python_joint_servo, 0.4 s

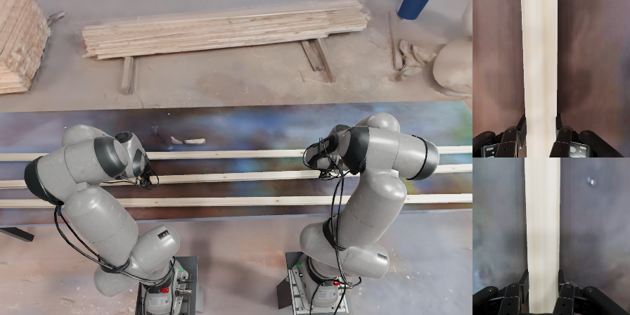R joints -22 18 7 -144 -6 161 79, 447 -423 15, 0 0 -100, -100 0 0, 39. L joints 35 19 -17 -143 15 160 -86, 445 425 19, 0 0 -100, 100 0 0, 38. Camera -175 22 1178, 53 -2 -85, -4 -100 0
right.servo_j([-0.388, 0.317, 0.114, -2.506, -0.104, 2.816, 1.374])
right.gripper.move(0.039)
left.servo_j([0.618, 0.328, -0.299, -2.504, 0.262, 2.797, -1.505])
left.gripper.move(0.038)

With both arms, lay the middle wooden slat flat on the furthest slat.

right.servo_j([-0.404, 0.235, 0.137, -2.516, -0.076, 2.745, 1.354])
right.gripper.move(0.000)
left.servo_j([0.657, 0.235, -0.356, -2.516, 0.183, 2.721, -1.448])
left.gripper.move(0.000)
